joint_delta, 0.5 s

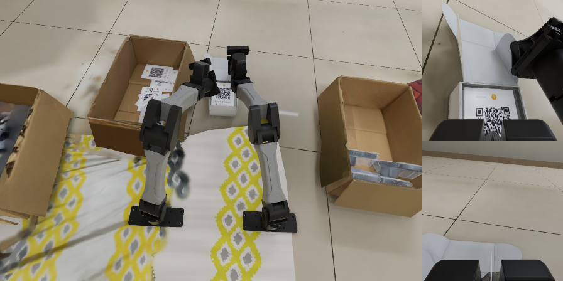R joints 13 151 126 13 12 -1, 713 -79 98, 98 2 -21, 3 -100 7, 1. L joints -16 124 92 -3 11 -29, 541 -3 91, 72 -42 -55, -11 -86 50, 0. Camera -147 22 878, 48 0 -88, 4 -100 2

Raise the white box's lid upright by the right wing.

R497517525498504497499 L492534514536495491500
